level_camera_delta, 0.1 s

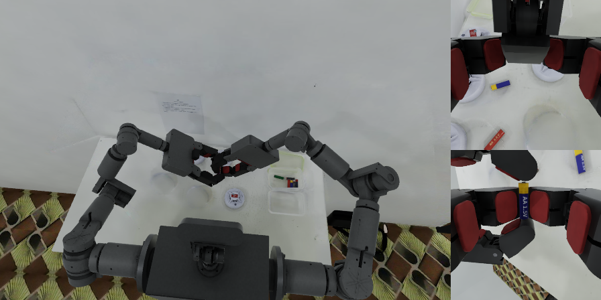R -15 1117 584, -64 76 3, 76 65 -2, 2. L -1 1113 584, 76 64 -3, -4 0 -100, 27. Camera 1271, 1 85 53, 100 -1 0

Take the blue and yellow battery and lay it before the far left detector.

R498498499500500500498 L502501501500500500490
